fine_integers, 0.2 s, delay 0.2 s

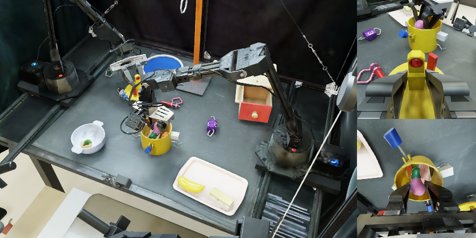R -100 -23 68, -3 -9 -100, 22 97 -10, 36. L 53 132 102, -59 -71 -39, -77 64 1, 24. Camera -772 -386 948, 62 26 -74, 39 -92 0
-10006,-2311,6783,-3469,-31023,1477,3567,5303,13233,10245,8548,-18194,5627,2366

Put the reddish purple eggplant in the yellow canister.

-10082,-2112,7236,-3426,-30845,1205,2918,5318,13214,10260,8541,-18198,5632,0
